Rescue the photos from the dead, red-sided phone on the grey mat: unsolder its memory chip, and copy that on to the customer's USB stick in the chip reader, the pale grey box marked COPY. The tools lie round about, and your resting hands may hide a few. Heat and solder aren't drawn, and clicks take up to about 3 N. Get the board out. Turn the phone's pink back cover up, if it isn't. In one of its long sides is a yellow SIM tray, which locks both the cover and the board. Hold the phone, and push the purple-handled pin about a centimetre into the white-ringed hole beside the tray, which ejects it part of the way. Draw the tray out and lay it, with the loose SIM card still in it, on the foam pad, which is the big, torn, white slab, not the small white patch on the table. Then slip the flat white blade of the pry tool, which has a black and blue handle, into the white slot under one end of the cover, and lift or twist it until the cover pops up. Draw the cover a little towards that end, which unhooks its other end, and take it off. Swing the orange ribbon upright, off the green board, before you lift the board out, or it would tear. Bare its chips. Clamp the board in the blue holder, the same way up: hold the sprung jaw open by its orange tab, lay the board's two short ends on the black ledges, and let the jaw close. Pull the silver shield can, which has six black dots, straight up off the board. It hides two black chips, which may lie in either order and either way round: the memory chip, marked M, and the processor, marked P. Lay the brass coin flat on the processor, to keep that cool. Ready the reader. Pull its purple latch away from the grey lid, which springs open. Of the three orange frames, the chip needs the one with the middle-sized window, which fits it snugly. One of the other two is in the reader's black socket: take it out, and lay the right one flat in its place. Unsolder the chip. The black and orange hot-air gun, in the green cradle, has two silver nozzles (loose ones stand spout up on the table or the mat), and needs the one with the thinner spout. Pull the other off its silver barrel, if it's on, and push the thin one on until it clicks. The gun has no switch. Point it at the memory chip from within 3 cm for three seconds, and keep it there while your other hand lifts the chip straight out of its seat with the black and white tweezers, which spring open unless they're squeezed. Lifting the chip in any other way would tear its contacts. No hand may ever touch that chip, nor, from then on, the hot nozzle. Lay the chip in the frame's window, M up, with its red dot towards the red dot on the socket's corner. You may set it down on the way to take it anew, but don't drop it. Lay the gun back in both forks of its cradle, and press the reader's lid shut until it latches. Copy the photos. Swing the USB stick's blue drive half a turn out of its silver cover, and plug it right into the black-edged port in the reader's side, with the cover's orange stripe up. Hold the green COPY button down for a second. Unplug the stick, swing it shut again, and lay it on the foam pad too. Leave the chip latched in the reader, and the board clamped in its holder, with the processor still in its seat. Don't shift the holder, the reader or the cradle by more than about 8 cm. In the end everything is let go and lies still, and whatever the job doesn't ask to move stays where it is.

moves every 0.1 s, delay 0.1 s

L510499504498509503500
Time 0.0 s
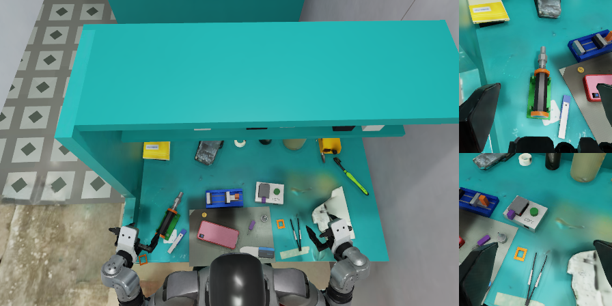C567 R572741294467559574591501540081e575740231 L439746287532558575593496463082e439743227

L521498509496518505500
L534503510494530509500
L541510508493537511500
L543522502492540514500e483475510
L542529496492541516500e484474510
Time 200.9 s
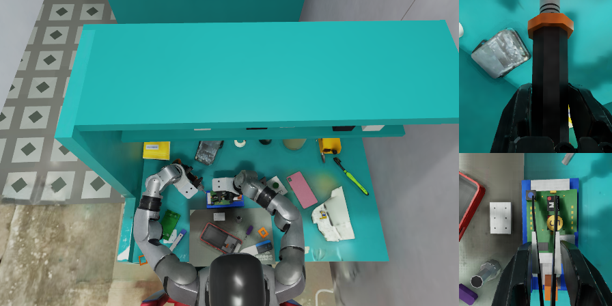C567 R497781322462592492493505600022e545727293 L462762339513592536420531449028e443726282

R500493509503500499500 L499489506503498499490
R500493509503500499500 L500489506503499499490
R500493509504500499500 L500488507503499499490
R499493509504500499500 L500488507503499499490
R499492509504500499500 L500488507503498499490
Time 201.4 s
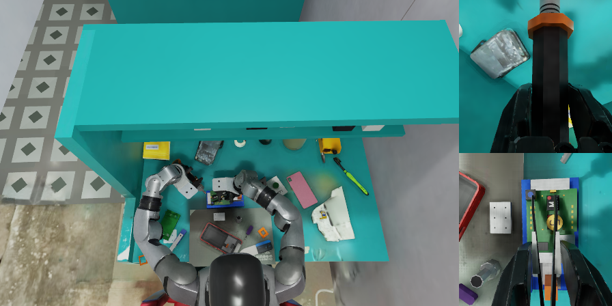C567 R498781322462592492493506600022e545727293 L462762339512593536420530449028e443726282

R500493509504500499500 L501487507504499498490
R500493509504500499500 L501487507504499498490
R500493509504500499500 L501487507504499498490
R500493509504500499500 L500488507504498499490
R500493509504500499500 L500488507504498499490
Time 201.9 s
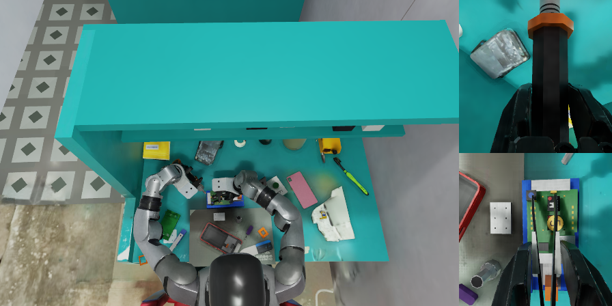C567 R497781322462592492493506600022e545727293 L462762339512592536420531449028e443726282

R500493509503500499500 L500488507503498499490
R500493507 L499487507503499499490
R500495505 L499488507503498499490
R499496503 L500487507504499499490
R499496504 L500487507504498499490
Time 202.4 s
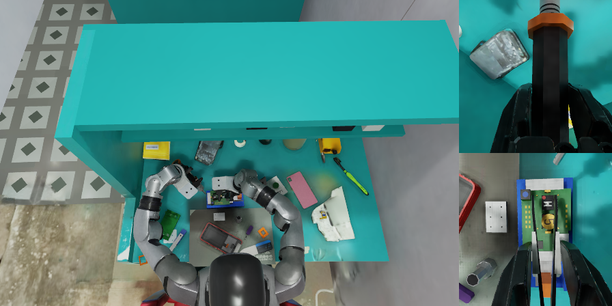C567 R498781323463593494493504600022e544726293 L462762338512593536420530449028e443726282

R499496504 L500487507504499499490
R499496504 L499487507503498499490
R498496503 L499488507503498499490
R498496503 L499488507503498499490
R499497502 L500487507504499499490
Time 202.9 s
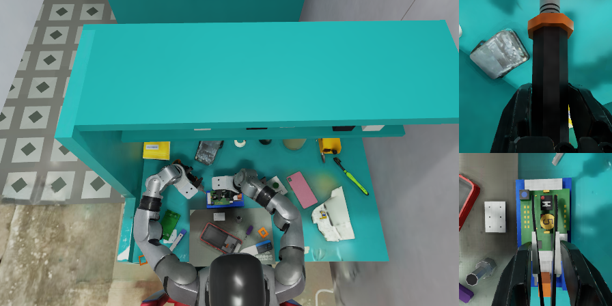C567 R498781324463593494493503600022e544726293 L462762338512593536420530449028e443726282

R499497502 L500487507504499499490
R499497502 L500487507504499499490
R499497502 L499487507504498499490
R499497502 L499487507504498499490
R499497502 L499489507503498499490
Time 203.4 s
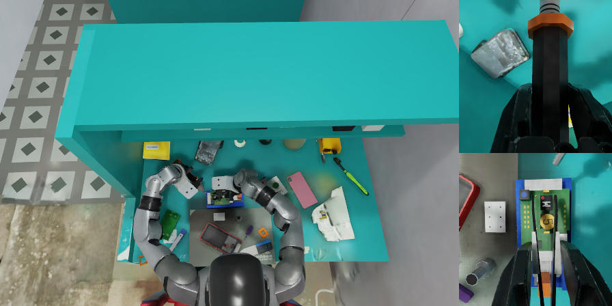C567 R498780324463593494493503600022e544726293 L462761339512592536420531449028e443726282

R499498502 L499490506503499499490
L499490506
L500491505
L499491505
L499491505
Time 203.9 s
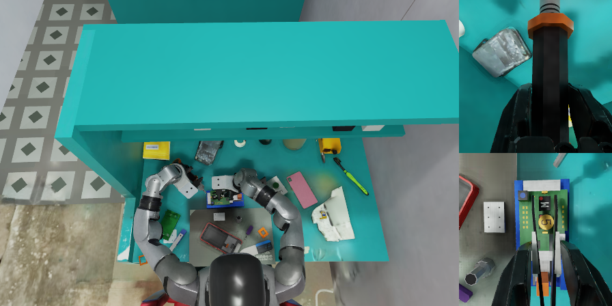C567 R497780324463593495493503600022e544726293 L462761339513592537420531449028e443725282

L499491505
L499491505
L499492505
L499494503
L499498502
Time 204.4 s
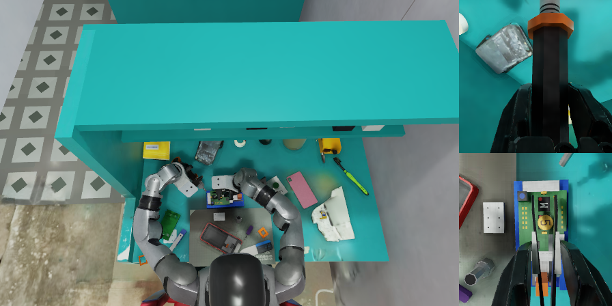C567 R497780324463593495493503600022e544726293 L462759340513591539420533450028e443725282

hold
hold
hold
hold
hold
hold
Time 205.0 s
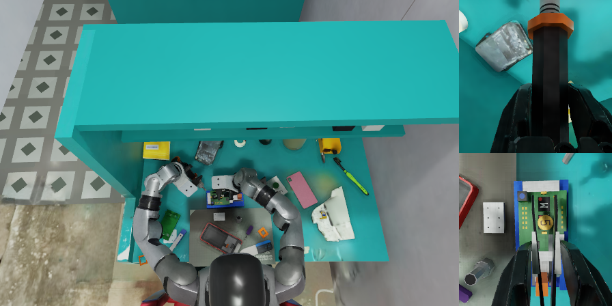C567 R497780324463593495493503600022e544726293 L462759340512591539420533449028e443725282

hold
R501504500502500498500 L503503498
R502508500503499495500 L506507496
R502511499503499495500 L509510494
R502513498501500497500 L510511494501499500490
R503510499 L510511494
R503507499 L509510494
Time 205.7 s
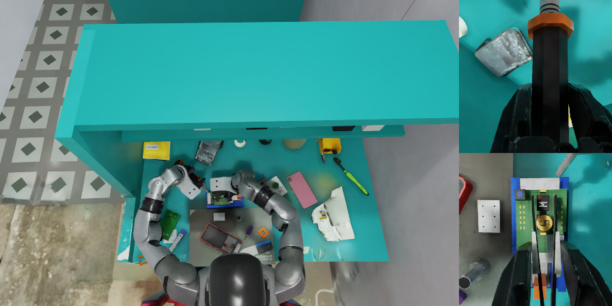C567 R497782325466594498492500600022e543726293 L464762339512591540420533449028e443727281

R502504499 L506506497
R502504498 L503503498
R502503498 L501502499
R502503498 L501502499
R502503498 L500503499
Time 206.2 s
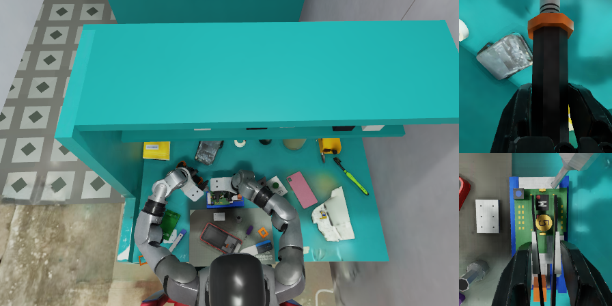C567 R497783325465594498492499600022e543727293 L466764338512591541421533449028e442729280

R503503498 L500503499
R502503498 L500502499
R502503498 L500503498
R502503499 L500503498
R502503499 L500502498
R502503499 L500502499
R501503499 L500502498
R501503499 L500502498
R502503499 L500502498
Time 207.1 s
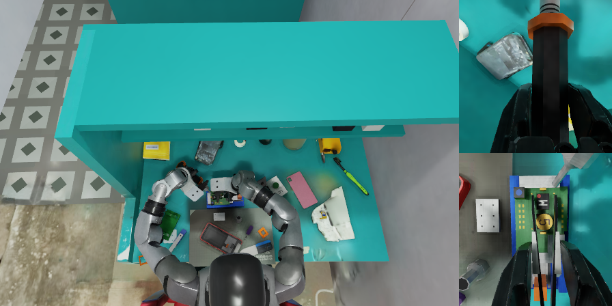C567 R497783325466594498493500600022e543727293 L466764338512590541421533449028e442729280

R501502498 L500502499
R501502498 L500502499
R501502498 L500502499
R502502499 L500502499
R502503499 L500502499
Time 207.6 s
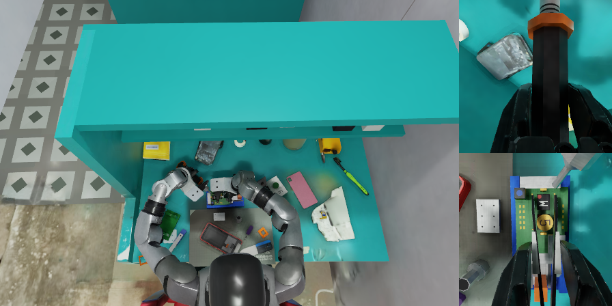C567 R497783324466594498492500600022e543727293 L466764338512591541421533449028e442729280

R502502499 L500502499
R501502499 L500502499
R501502499 L500502499
R501502499
R501502499
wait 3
R501502500
R501503500
R501502500
hold
hold
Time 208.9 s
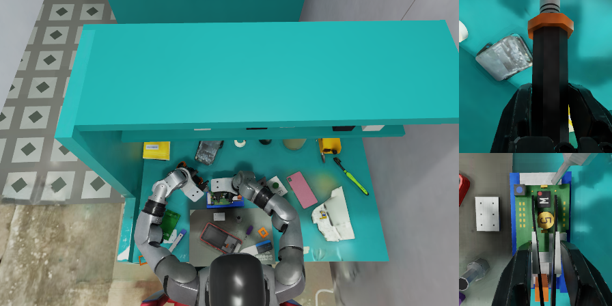C567 R498784324466594498493500600022e543727293 L466764338512591540421533449028e443730280

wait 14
R499499500
hold
hold
hold
hold
hold
hold
hold
hold
hold
hold
hold
hold
R500500500500500500491
R500500500500500500491
R500500500500500500494
R500500500500500500495
R500500500500500500495
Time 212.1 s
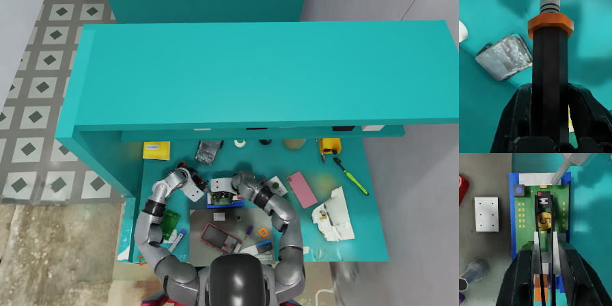C567 R498784324466594498493500600018e543727293 L466764338512591540421533449028e443730280

R500500500500500500505
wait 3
R500498500
R500496500
R500494500
R500493500
R500495500
R500497500
L495494503
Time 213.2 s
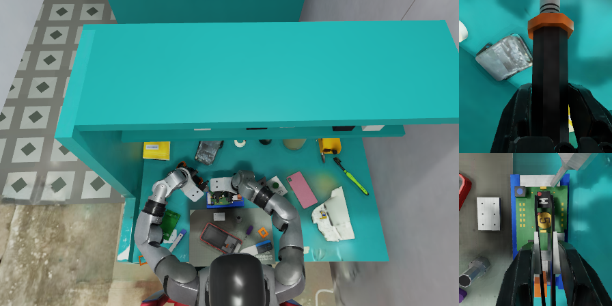C567 R498782324467594498492499600018e543726293 L466764338512591540421533449028e443729280

L491487506
R501495501 L488482508
R501491501 L486480509
R500488500 L487483508
R499488499 L489486506
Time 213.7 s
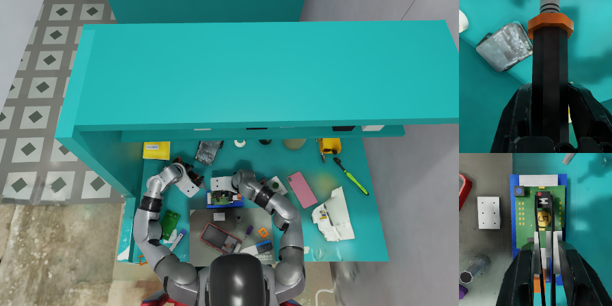C567 R498780325467594499492499600018e544725293 L462759340512591540421533449028e443726282

R499492499 L493492503
R499497499 L496496501
L499497500
L499497501
L499497501
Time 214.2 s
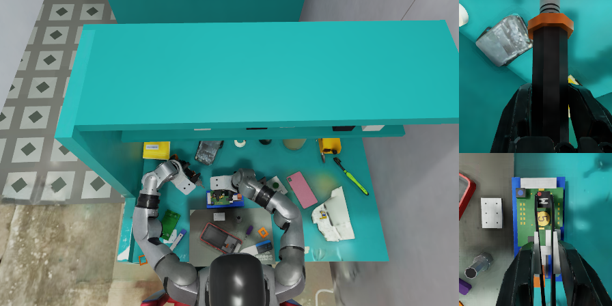C567 R498778325467594499492499600018e544724294 L460757341512591540421533448028e443723283

L499497501
L500497501
L500497501
L500497501
L500497501
L500497501
L500497501
L500497501
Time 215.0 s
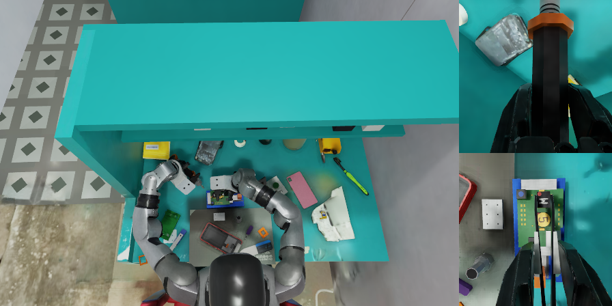C567 R498778325467594498493499600018e544724294 L460757341512591540421533448028e443723283

L500498500
hold
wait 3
R507498495503505507500 L496502493498493496490
R514495490506511515500 L492505486496486490490
R520490482510517524500 L489507478494477483490
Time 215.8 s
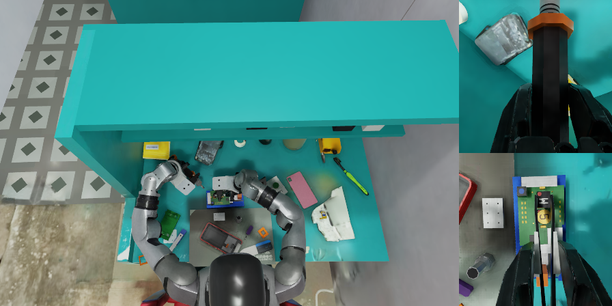C567 R501778324463593501498498600018e549726290 L459757340512591539424534445028e441724281

R518483478514519531500 L489505474494472478490
R522482475517523531500 L490505473495468477490
R524481475519526530500 L490505475496466477490
R530488471518532522500 L491505478497467479490e484507467
R536495469517536516500 L491505480497468481490e487504469
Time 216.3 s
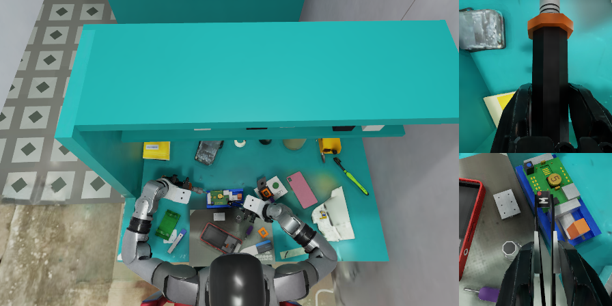C567 R516780311437571532539493592018e573739262 L455764326523590537468543416028e434732267

R539502466514539509500 L493505484497473485490
R543508466512540505500 L496505488498478487490
R544510464509540504500 L493506488499477488490
R545513461506540504500e465488436 L492510483497474487490
R540513463503536505500e464490451 L489512479496469484490
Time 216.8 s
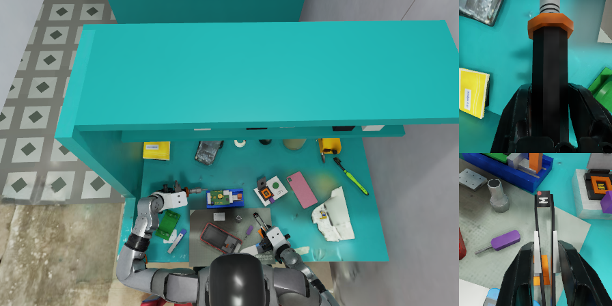C567 R537785294464558573587492549018e572738224 L453768318526587542513540409028e431736255

R535513466500532505500 L488513477496465482490
R525512472499524504500 L487513477496466483490
R518514476498519505500 L486511478496468485490
R508516483498510504500 L486509482496474488490
R502519487498505503500 L488509484497479490490
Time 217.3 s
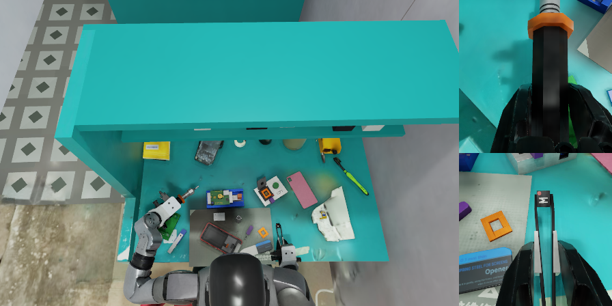C567 R552791285494555583599496510018e562736211 L451774308526583549562524426028e435744244

R497514490 L489509484497480490490
R495508490 L489511481496478488490
R493503491 L488514480495477488490
R492502492 L488517479495477488490
R492502492 L491519485496485493490
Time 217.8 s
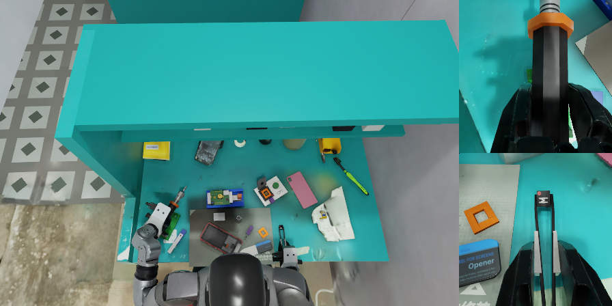C567 R554795284496555583600497506018e560738211 L448778302525580554586507450028e441749238

R492502491 L494519490498493497490
R492502492 L496514494
R492502492 L498509495
R492502491 L498504496
R492502492 L499504495
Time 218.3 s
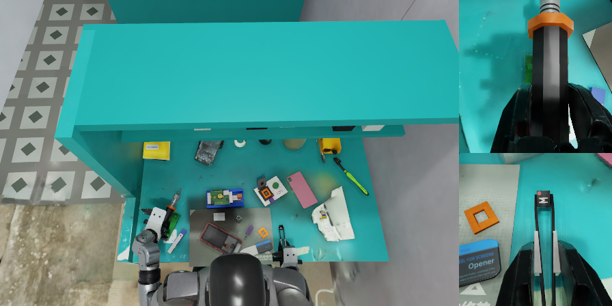C567 R554795284496555583600497506018e560738211 L446782300524580556591501458028e445751235

R492502492 L499503495
R492502491 L499503495
R492502492 L500503495
R492502492 L500504495
R492502492 L500504495
R492502491 L500504495
R492502491 L500504495
R494502494 L500504495
R495501495 L500503496
R495501495 L501501498
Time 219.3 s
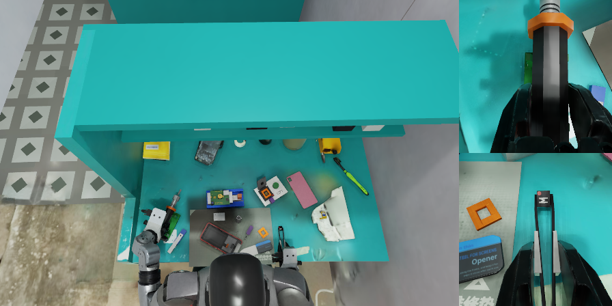C567 R553795283496556583600498506018e560737211 L446783299524580555591501459028e445751234

R495501495 L500501499
R495501495 L500501499
R495501495
R496501496
R497500498
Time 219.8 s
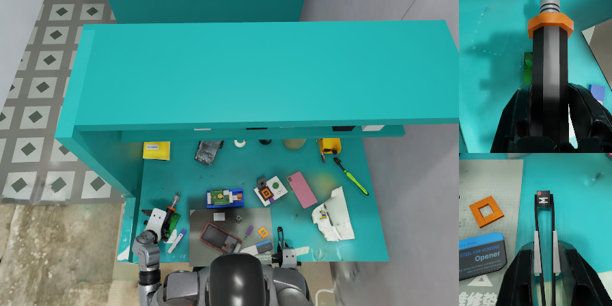C567 R552795282495556583600498507018e560737211 L446783299524580555591501458028e445751234

R498500499
R499500498
R499501498
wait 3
R500503499
R500505498
R500506498
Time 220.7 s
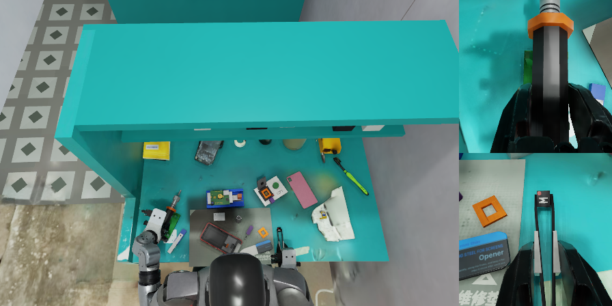C567 R552795282495556583600499506018e560737211 L446783299524580555591501458028e445751234

R500506499499499500500
R500506500
R500507499498499499500
R500507498
R500506497
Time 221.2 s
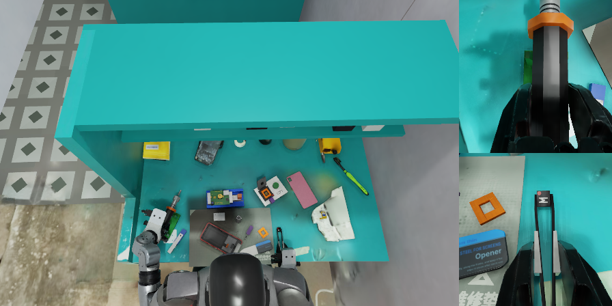C567 R552797282495556583600499507018e559738211 L446783299524580555591501458028e445751234

R500505497
R500505497
R500505497498500500514
R500505497
R500502498499500500496
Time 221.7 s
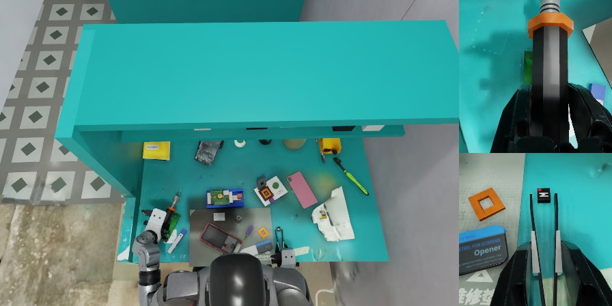C567 R552798282495557582600499507027e559738211 L446783299524580555591501458028e445751234

R500501499500500500490
R500501499500500500495
hold
hold
hold
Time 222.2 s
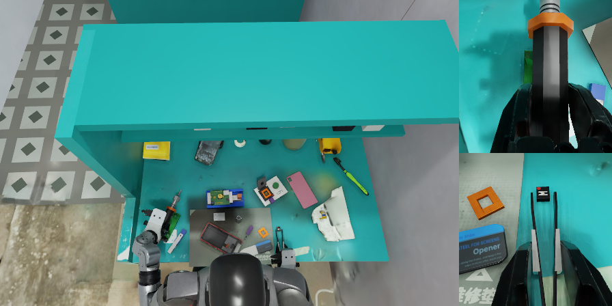C567 R552798282495557582600499506022e559738211 L446783299524580555591501458028e445751234

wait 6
R500496500
R500491500
R500487501
R500485503
R501489503
